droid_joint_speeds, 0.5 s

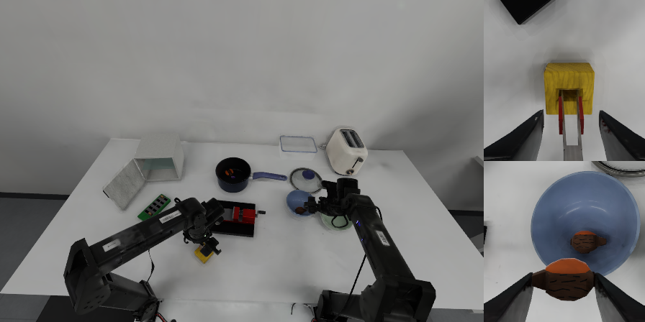R joints -8 77 65 -49 -22 -3, 331 -280 126, 45 32 -83, 9 -94 -32, 48. L joints -43 83 67 -72 -1 -6, 179 133 90, 0 0 -100, -62 -79 0, 44. Camera -80 8 824, 68 -1 -73, 3 -100 3

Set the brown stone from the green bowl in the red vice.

[0.14, -0.03, -0.11, 0.20, -0.33, -0.24, 0.53, 0.00, 0.02, 0.44, -0.41, 0.00, 0.01, 0.50]
